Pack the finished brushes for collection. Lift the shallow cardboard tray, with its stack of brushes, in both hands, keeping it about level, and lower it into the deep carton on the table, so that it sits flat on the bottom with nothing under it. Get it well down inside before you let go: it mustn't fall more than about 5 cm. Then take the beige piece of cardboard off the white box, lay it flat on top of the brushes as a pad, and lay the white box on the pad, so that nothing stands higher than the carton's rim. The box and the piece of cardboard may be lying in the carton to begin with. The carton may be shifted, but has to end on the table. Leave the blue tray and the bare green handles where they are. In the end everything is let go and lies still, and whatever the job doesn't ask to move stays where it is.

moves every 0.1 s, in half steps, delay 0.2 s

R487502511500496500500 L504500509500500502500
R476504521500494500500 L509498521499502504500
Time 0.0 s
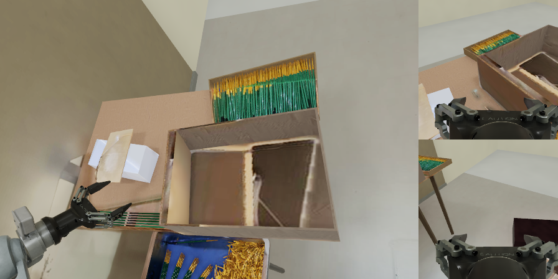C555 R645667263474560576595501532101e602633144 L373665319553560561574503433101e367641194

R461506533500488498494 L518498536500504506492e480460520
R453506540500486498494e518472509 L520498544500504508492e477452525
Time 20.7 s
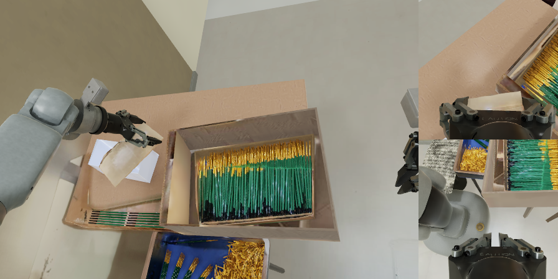C555 R527657298466593489499512599014e596550238 L396670358526594522556504417092e381563259

L632502437500540502490e496494483
L633502439500538500490
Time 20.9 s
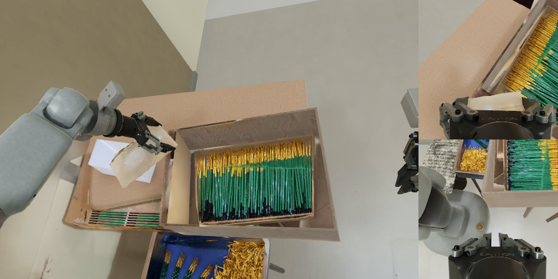C555 R527657298466593489499512599014e596550238 L408670351527595518544504410092e381561257

L629500438500540502490
L629498438500540502490
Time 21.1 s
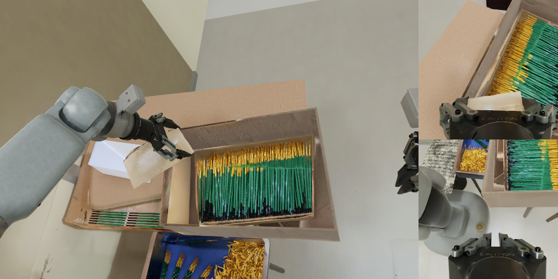C555 R527657298466593489499512599014e596550238 L421671345529595514532504405092e382560256

L625502439500538502490e514494516
L621504440500538502490e513498522
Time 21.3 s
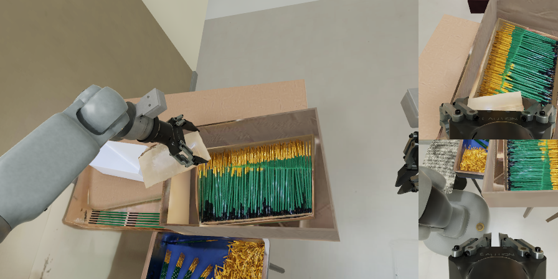C555 R527657298466593489499512599014e596550238 L434670339530595510518505402092e384558257

L606506449500530500490
L589512457500524500490
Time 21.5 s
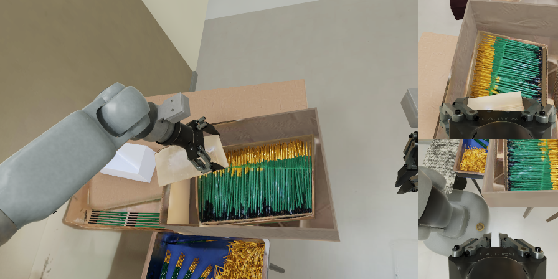C555 R527657298466593489499512599014e596550238 L447670333531595505504504400092e385557259

L569520464500514500490
L554522473500506500490
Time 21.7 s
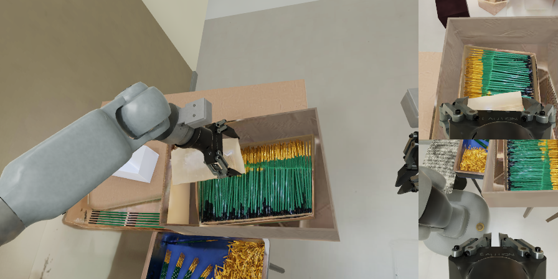C555 R527657298466593489499512599014e596550238 L456672329531595503496505400092e388557262

L527514482
L508504492
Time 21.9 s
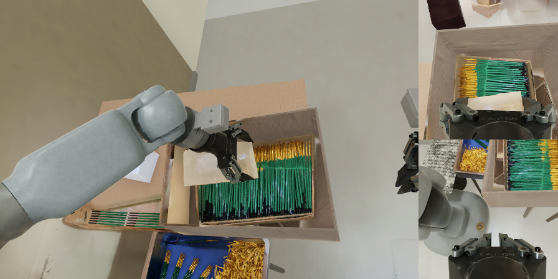C555 R527657298466593489499512599014e596550238 L462674327531595503494505400092e389556264

hold
hold
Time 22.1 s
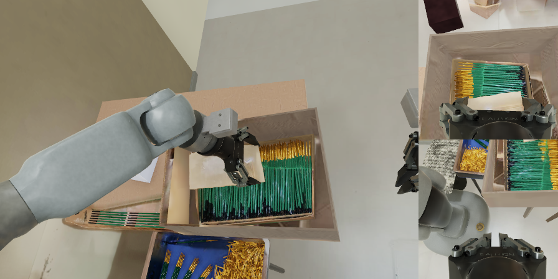C555 R527657298466593489499512599014e596550238 L463674326531595502493505400092e390556264

L502522500
L502544500
L499570496
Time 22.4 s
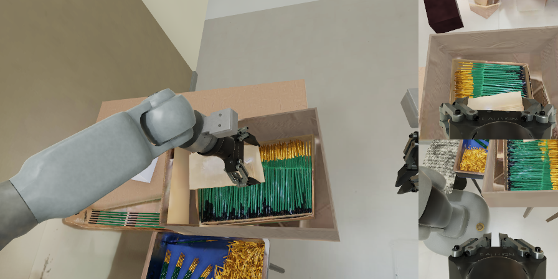C555 R527657298466593489499512599014e596550238 L463676326531595503493505400092e390557266

L500584498
L500584494
